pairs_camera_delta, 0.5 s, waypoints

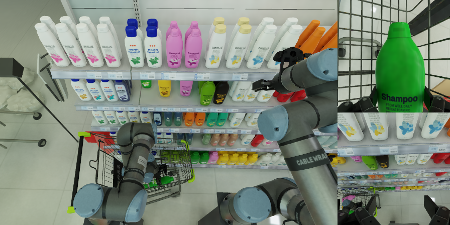R 381 -88 751, 3 7 100, 100 4 -4, 88. L -65 570 1586, 25 77 58, 14 57 -81, 76. Camera 1001, -1 -55 -83

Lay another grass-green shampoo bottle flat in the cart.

R: grip=+1 | L: position x=+0 y=+11 z=+16 rotation rx=-0.3 ry=-0.2 rz=+0.1 grip=+11
